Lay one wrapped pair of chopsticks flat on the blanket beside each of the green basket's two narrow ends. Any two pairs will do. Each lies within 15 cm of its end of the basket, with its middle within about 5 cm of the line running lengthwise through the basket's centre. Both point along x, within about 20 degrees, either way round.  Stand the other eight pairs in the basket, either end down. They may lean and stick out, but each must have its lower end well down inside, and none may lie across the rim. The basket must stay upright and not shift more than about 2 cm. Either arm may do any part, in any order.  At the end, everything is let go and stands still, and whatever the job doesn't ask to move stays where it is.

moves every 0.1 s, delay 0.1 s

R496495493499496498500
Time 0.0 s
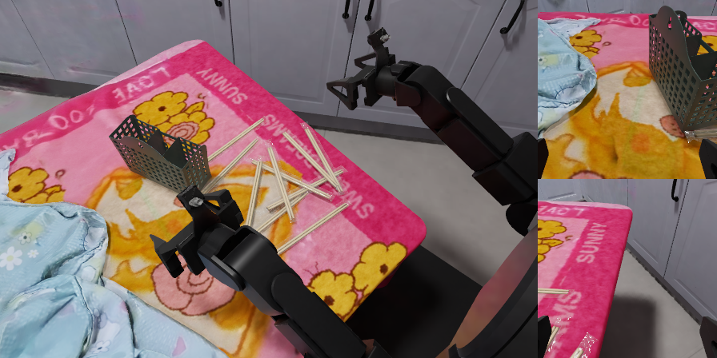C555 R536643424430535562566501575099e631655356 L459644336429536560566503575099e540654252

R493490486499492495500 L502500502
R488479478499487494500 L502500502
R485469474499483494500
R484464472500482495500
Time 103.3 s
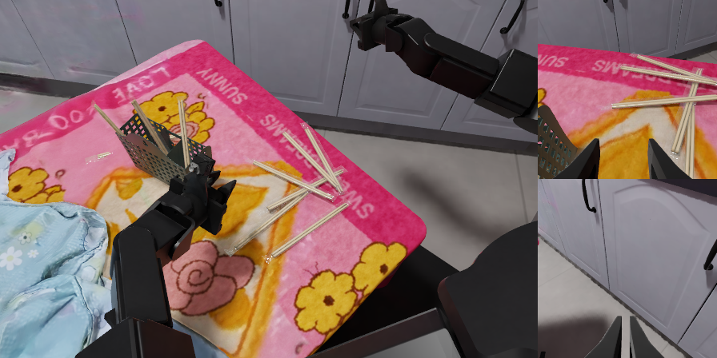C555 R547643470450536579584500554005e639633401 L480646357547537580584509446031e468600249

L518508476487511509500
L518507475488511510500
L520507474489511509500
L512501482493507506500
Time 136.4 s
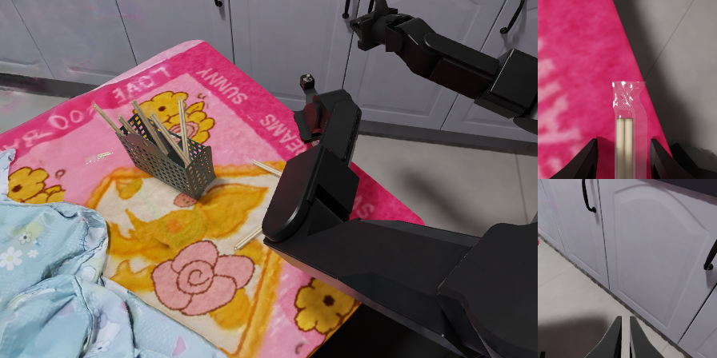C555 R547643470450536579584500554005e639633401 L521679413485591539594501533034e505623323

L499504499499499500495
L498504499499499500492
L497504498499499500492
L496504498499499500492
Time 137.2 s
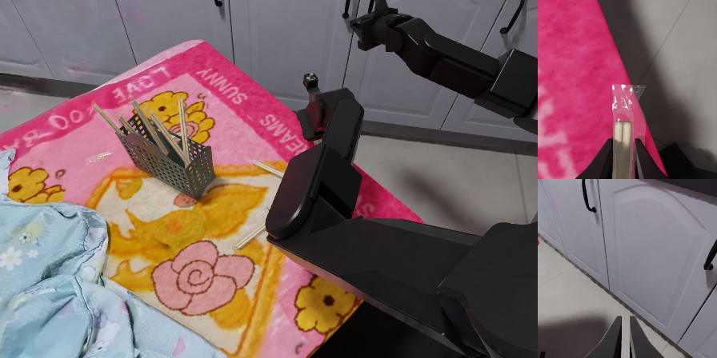C555 R547643470450536579584500554005e639633401 L523679414486591540595500532012e506623324

L497502499499499500495
L497502499500500500495
L498502499499500500495
L497502498499499500495
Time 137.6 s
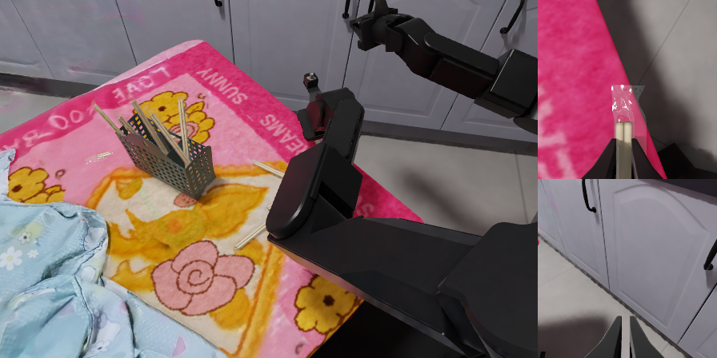C555 R547643470450536579584500554005e639633401 L523679414486591539595500532009e506623324

L498491496499499500506
L499481494
L500464494
L500450496504502502500
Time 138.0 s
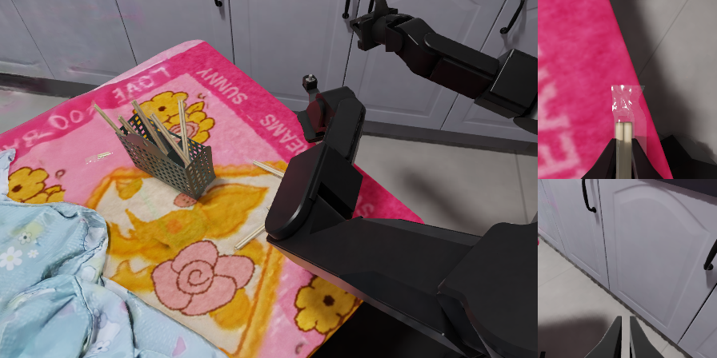C555 R547643470450536579584500554005e639633401 L523678411487593534594500535009e505623324

L502457504506504502500
L504472508506505502500
L503488504503503501500
L501491502
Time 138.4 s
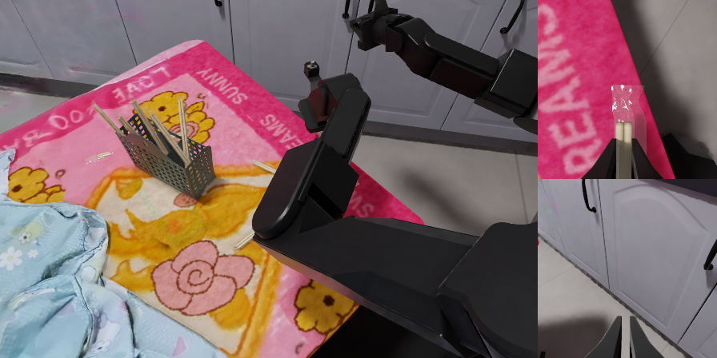C555 R547643470450536579584500554005e639633401 L523669410487592537594500535009e502621323

L500492502
L500492502
L500493502
L500494502
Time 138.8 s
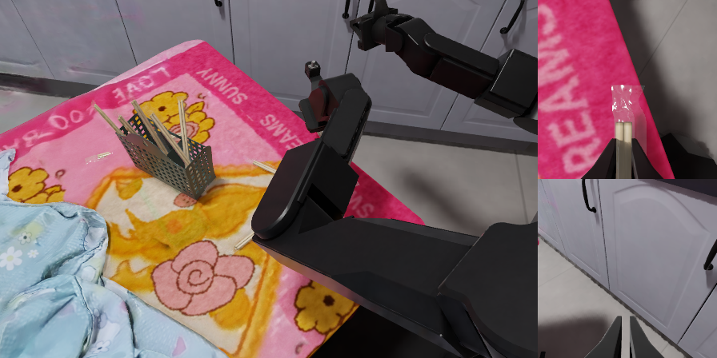C555 R547643470450536579584500554005e639633401 L524668410487592538594500534009e501621323

L499495502
L499498501
hold
hold
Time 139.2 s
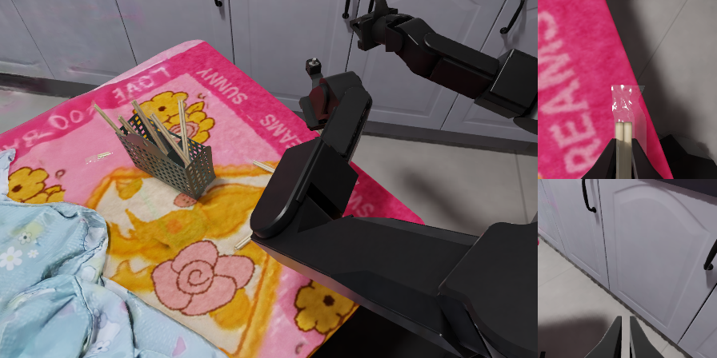C555 R547643470450536579584500554005e639633401 L524667410487591539594500533009e501620323

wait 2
L495488500504499502500
L491477499508498504500
L482464497514497507500
L477458496517497508500
L472457492517497508500
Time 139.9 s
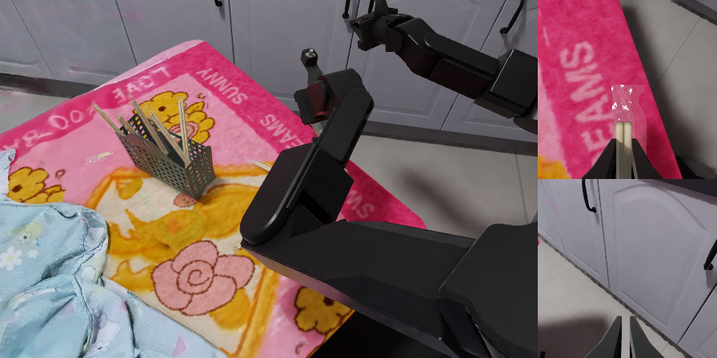C555 R547643470450536579584500554005e639633401 L517657410477584550593503537009e496619319

L468458491518497508500
L464459490518496508500
L461459488517495508500
L460460488517495508500
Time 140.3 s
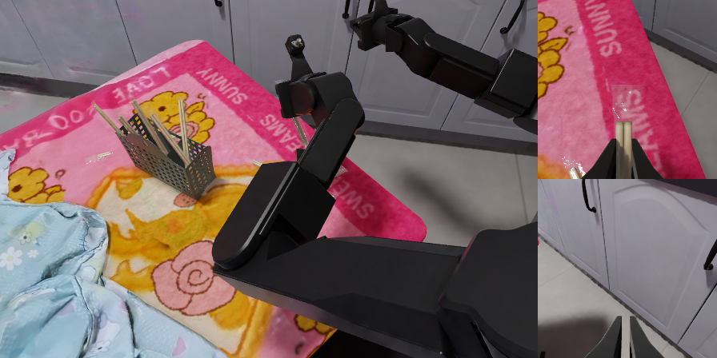C555 R547643470450536579584500554005e639633401 L504642406464565567590507542009e488618310

L459459487517495508500
L457460485517494508500
L457460484517493508500e492506471
L458463483517493508500e495509471
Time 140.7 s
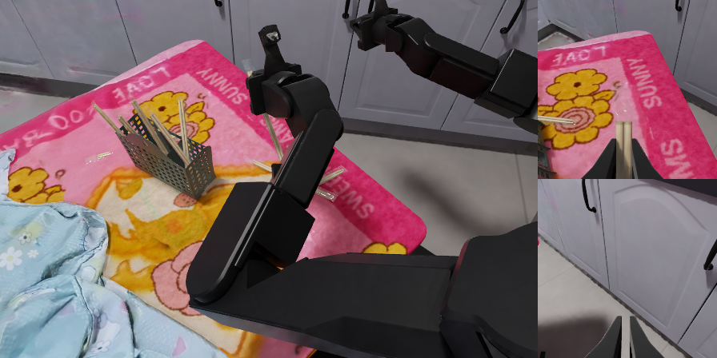C555 R547643470450536579584500554005e639633401 L487625402451541577586509550009e481617299

L461468482517494507500
L461474479515494507500
L459471479515493507500
L462473479515492507500
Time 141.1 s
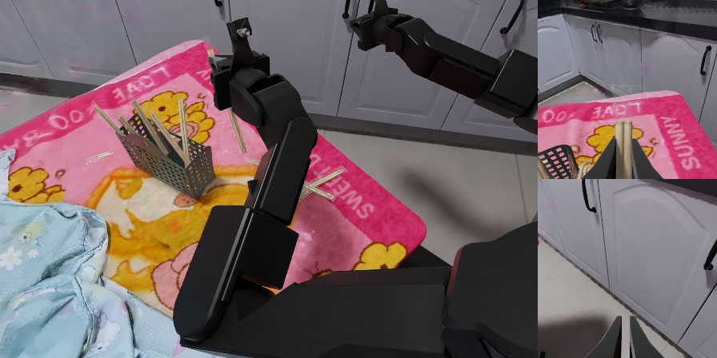C555 R547643470450536579584500554005e639633401 L471609396441513580581508559009e479618289

L464477480515493507500
L466485480515493507500
L465492478514492507500
L470512480513491507500
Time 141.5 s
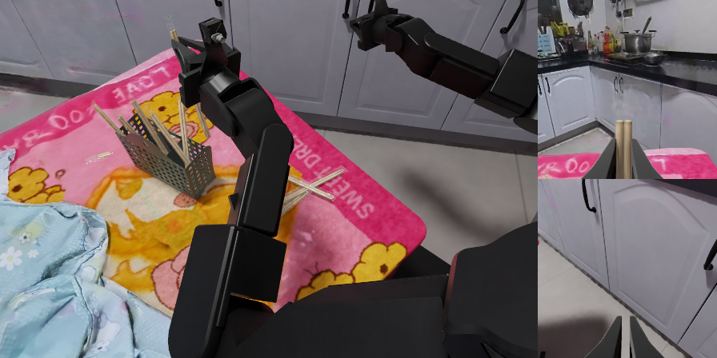C555 R547643470450536579584500554005e639633401 L459595389436484575575504566009e478620282

L475526481512491506500e525531489
L486546488505494500500e527532491
L494552493500496497500
L505547500500499497500
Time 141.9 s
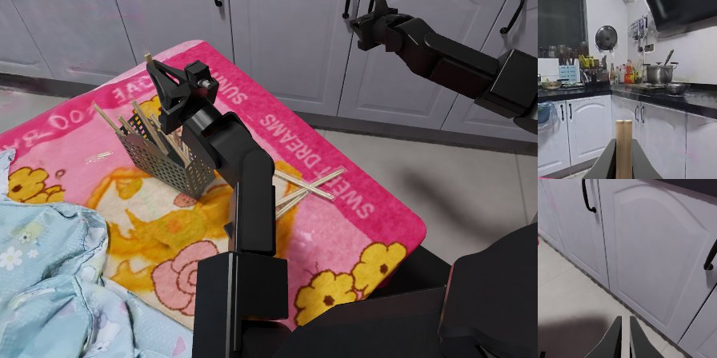C555 R547643470450536579584500554005e639633401 L451603381432467566569503572009e484628277

L502531500500499496500
L501534499499499495500
L502532498500499497500
L503539497499498496500
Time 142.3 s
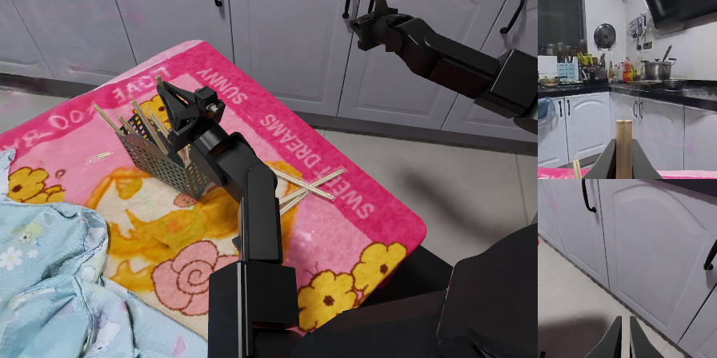C555 R547643470450536579584500554005e639633401 L452612380433466566569503572009e488632275

L503535499498499495500
L502527500499499496500
L501521499
L502522499500499496500
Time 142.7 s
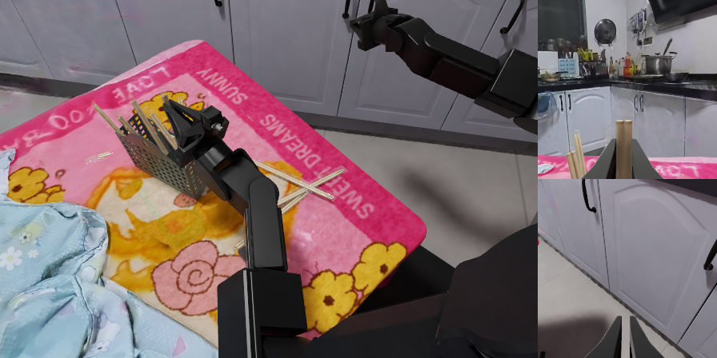C555 R547643470450536579584500554005e639633401 L453621380432467566569503572009e491635274

L502521500500499496500
L501518500500499497500
L501516500500499497500
L502517499500499496500e513510501
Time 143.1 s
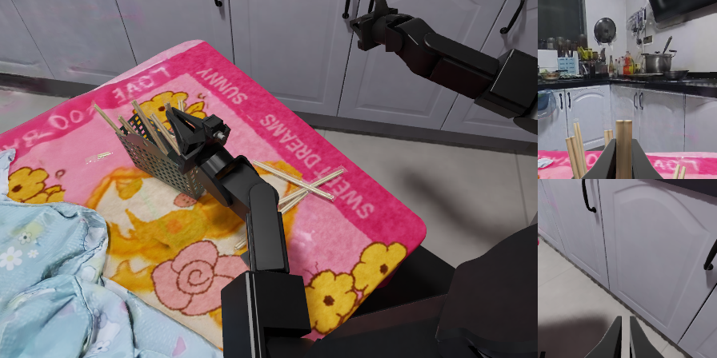C555 R547643470450536579584500554005e639633401 L453625379433467566569503572009e493636274

L502517499500499496500e513510501
L502516500500498497500
L501512500500499497517
L501510500500499497517
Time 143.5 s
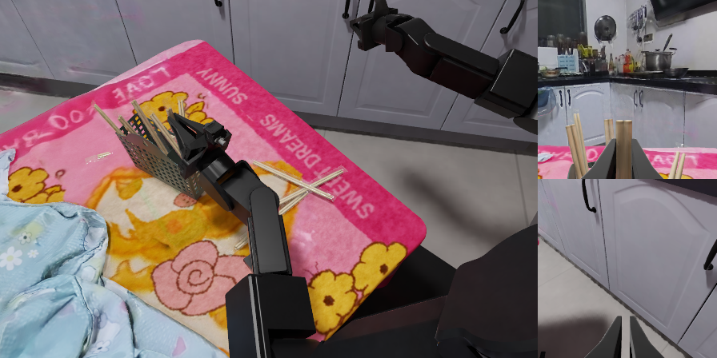C555 R547643470450536579584500554005e639633401 L454628379432467566569503572011e495638273

L501508500500499497512
L501508500500499497500
L502508500
L501508500
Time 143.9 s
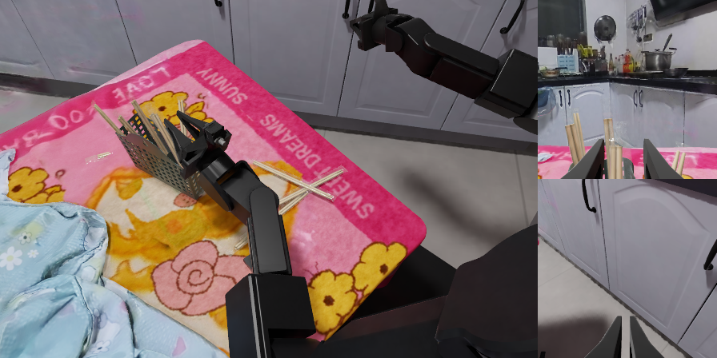C555 R547643470450536579584500554005e639633401 L454628379432467566569502572025e495638274

L502507500
L500504500
hold
hold
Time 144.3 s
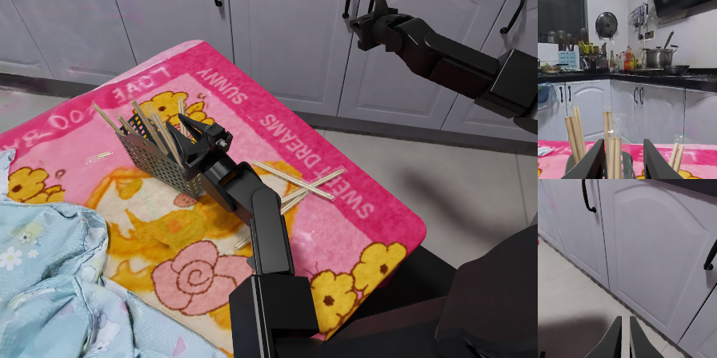C555 R547643470450536579584500554005e639633401 L454630379431469566569501573025e496639274

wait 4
R490502489497498498500 L508494491
R481504478494496495500 L516488481499499499500
R473501471494494494505 L510488475497500497500
R467495468495494496505 L497492473495500494500
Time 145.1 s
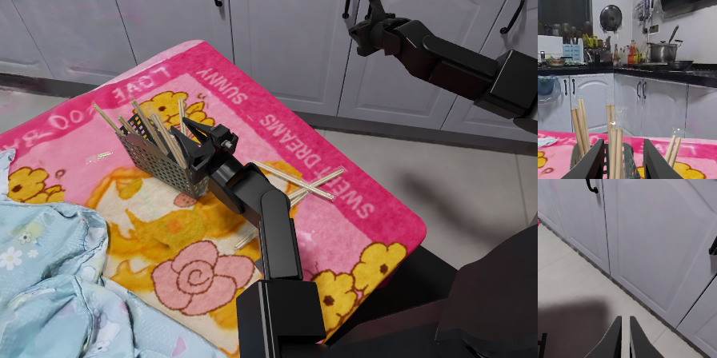C555 R545647466451545575583498555006e638633402 L457630376429473565567499574025e497640271

R467494469495494496500 L485497470493498494500
R476495478497495498500 L492497479496499497500
R477494479497495498506 L488498481496499496500
R477496475495496496506 L481503478494498494500
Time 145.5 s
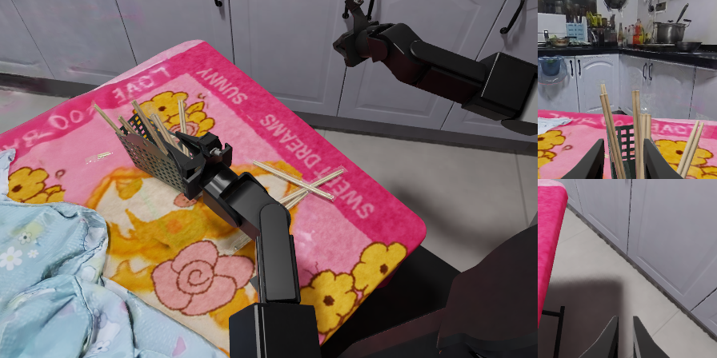C555 R537648455451555567579497561010e631634403 L454631368426486565566498575025e495638263

R469495468494494496500 L473503471493496495500
R474493476497495499500 L479501478495497497500
R478494479498495498506 L482501481495498496500
R478498475495496496506 L480504478494498493500e495492482
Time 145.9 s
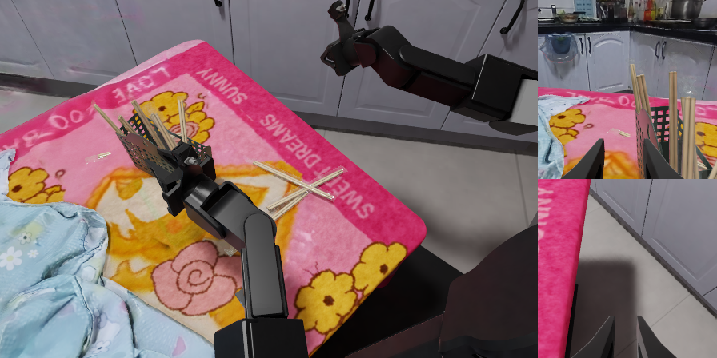C555 R529650446452564560576497565015e625635403 L447635361422499563563498578025e492635257

R470496468494494496500e471505497 L472502472493497494500e493489478
R476494477497495498500 L478500477495497497500
R479496479496496498506 L481501480494498497500
R479499475495496495506 L479505479493497494500
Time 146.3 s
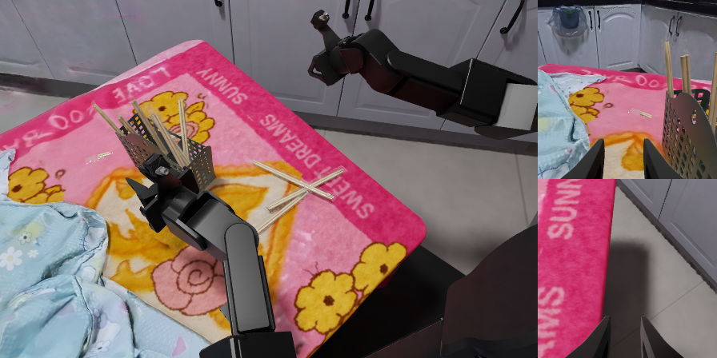C555 R522651435453572551572498569021e617636402 L439638353421513560560498580025e490632252

R474496471495495495500 L471502473492496495500
R478496477497496498500 L476497479495497498500
R481499479497497497506 L475495480495497498500
R482502476495497494506 L474500479494497495500
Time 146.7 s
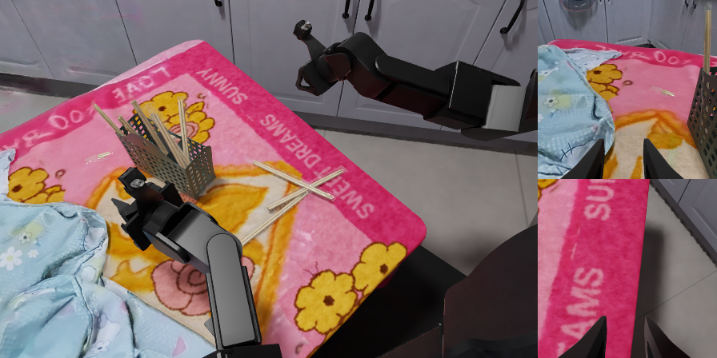C555 R515651425455578543568499574026e608636402 L433643346421526555557499582025e488628247

R475500471494496494500 L467500473492496495500
R478496478496496497500e475492505 L472496477494496498500
R482499480497497496500e477490506 L483491489498498502500
R483501476496496493500 L493491497
